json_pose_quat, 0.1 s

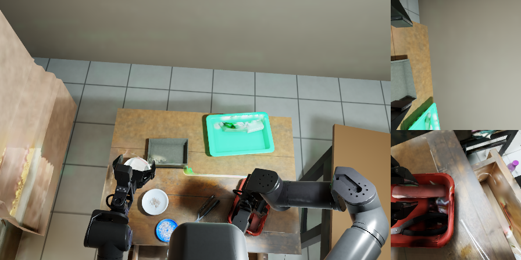R 322 -196 56, -11 -23 -97, 41 88 -25, 26. L 462 233 197, 95 -13 -29, -14 -99 0, 107. Camera 26 25 1342, 43 1 -90, 6 -100 1
{"right": {"position": [0.322, -0.196, 0.056], "rotation": [0.030, -0.213, -0.969, 0.123], "gripper": 0.026}, "left": {"position": [0.462, 0.233, 0.197], "rotation": [0.041, 0.801, -0.057, 0.595], "gripper": 0.107}}

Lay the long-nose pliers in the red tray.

{"right": {"position": [0.330, -0.166, 0.072], "rotation": [0.024, -0.239, -0.966, 0.098], "gripper": 0.052}}
